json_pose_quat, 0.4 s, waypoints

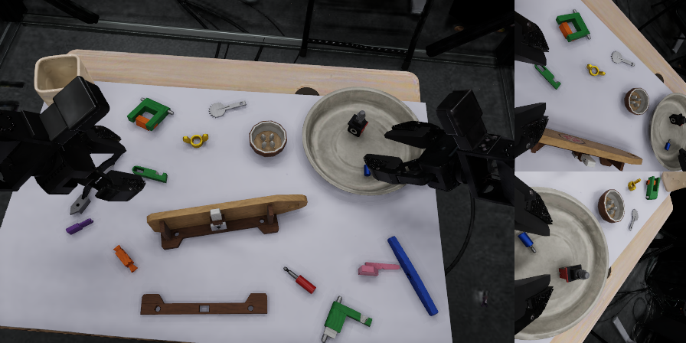R 522 -175 88, 49 58 -65, 78 -63 2, 52. L 426 249 151, 37 -37 -85, -80 -59 -9, 50. Camera 155 21 759, 41 3 -91, 7 -100 0
{"right": {"position": [0.522, -0.175, 0.088], "rotation": [0.170, -0.817, -0.397, -0.382], "gripper": 0.052}, "left": {"position": [0.426, 0.249, 0.151], "rotation": [0.080, 0.852, -0.448, 0.258], "gripper": 0.050}}

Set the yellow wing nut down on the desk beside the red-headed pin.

{"right": {"position": [0.576, -0.166, 0.082], "rotation": [0.191, -0.806, -0.453, -0.330], "gripper": 0.051}, "left": {"position": [0.465, 0.225, 0.121], "rotation": [0.080, 0.823, -0.524, 0.205]}}
